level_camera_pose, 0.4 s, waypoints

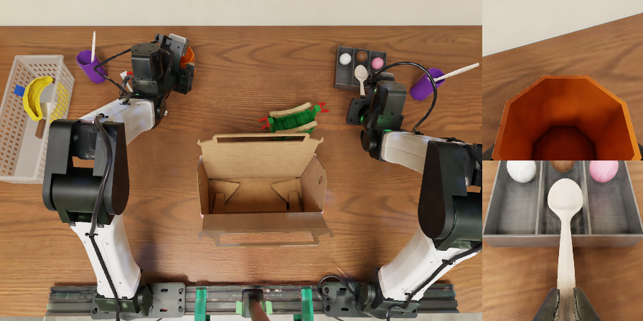R 329 744 425, 13 64 76, 99 -1 -15, 10. L -149 701 511, 25 50 83, 95 6 -32, 57. Camera 788, 1 94 33, 100 -1 0
R582686356513564576599499485010 L463675378525550583595506468057

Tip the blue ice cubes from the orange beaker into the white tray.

R582686356513564576599499485000 L465681381524546585596499473052
